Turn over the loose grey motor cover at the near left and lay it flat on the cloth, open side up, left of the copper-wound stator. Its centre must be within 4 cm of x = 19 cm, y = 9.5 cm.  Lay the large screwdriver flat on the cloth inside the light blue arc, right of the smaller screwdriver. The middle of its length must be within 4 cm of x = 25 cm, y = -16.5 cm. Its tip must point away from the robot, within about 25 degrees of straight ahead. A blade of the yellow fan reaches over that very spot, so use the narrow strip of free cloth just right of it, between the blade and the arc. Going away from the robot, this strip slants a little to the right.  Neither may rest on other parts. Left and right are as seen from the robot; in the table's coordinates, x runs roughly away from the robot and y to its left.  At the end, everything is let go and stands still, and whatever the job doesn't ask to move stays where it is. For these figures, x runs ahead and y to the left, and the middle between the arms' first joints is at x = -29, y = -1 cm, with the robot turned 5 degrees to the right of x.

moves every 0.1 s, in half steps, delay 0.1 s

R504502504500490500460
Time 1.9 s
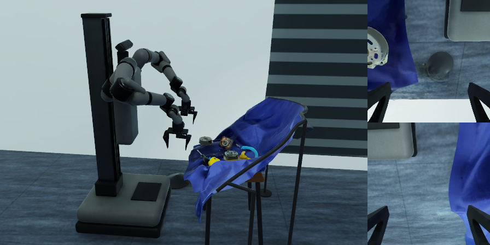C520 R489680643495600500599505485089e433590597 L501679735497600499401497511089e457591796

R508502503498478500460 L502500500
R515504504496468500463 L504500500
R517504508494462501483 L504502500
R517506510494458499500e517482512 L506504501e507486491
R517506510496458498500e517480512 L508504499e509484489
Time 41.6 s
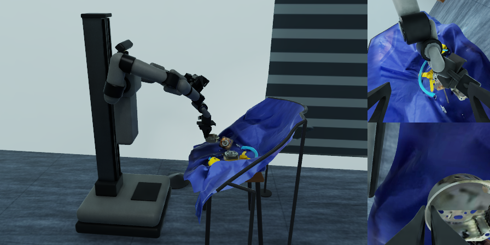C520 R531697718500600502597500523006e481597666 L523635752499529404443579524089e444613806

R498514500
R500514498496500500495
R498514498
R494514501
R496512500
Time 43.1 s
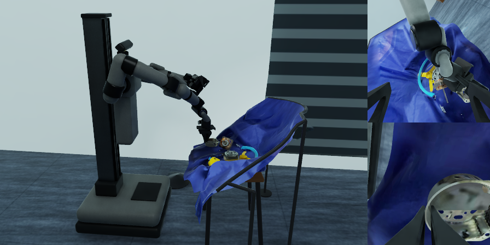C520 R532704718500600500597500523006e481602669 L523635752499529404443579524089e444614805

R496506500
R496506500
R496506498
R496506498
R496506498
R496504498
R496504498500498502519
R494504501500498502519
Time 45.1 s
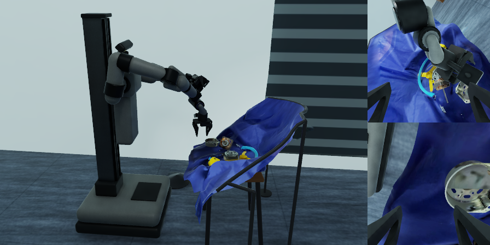C520 R524690714497600501596502526059e479589660 L523635752499529404443579524089e444614805

R468426405498504496500
R462430406
R462428408e443432416
R460426412e433434417
R460428410
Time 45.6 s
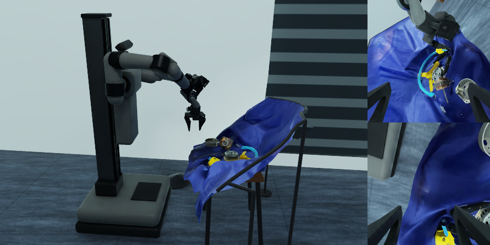C520 R511672691497600500597502525059e466569639 L523635752499529404443579524089e444614805

R460426412
R454428410
R459430416
R461432420
R471448441
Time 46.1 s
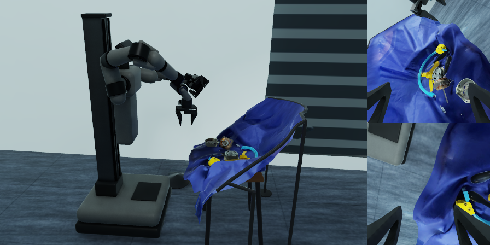C520 R500657671498600500597502525059e447556626 L523635752499529404443579524089e444614805

R482464462
R494484483
R496494496
hold
hold
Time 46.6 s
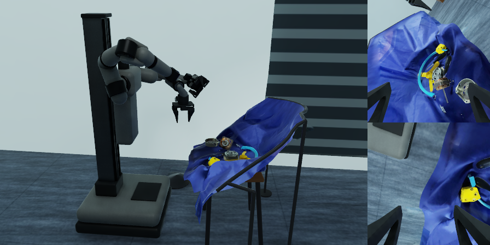C520 R497651664499600500597501523059e436552622 L523635752499529404443579524089e444614805

hold
hold
hold
hold
hold
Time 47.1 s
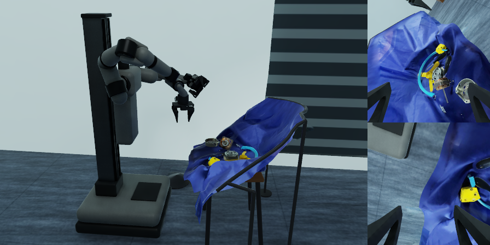C520 R497651664499600500597501524059e436552622 L523635752499529404443579524089e444614805

hold
hold
hold
hold
hold
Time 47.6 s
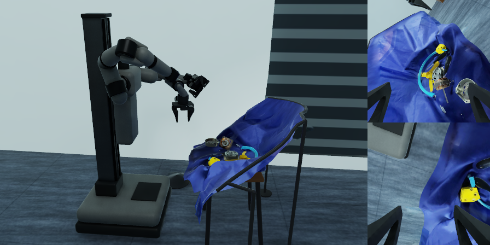C520 R497651664499600500597501524059e436552622 L523635752499529404443579524089e444614805

done
